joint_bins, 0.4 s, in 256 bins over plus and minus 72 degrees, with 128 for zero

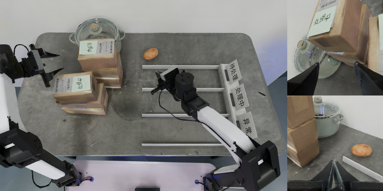R joints 30 87 60 8 -6 -3, 417 -50 230, 75 55 -36, 59 -81 0, 0. L joints 26 99 99 -57 54 95, 427 354 282, 62 -60 -51, -77 -31 -56, 50. Camera -15 0 902, 44 1 -90, 3 -100 0

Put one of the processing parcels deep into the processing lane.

131 164 182 107 113 122 0 126 167 185 97 127 156 146
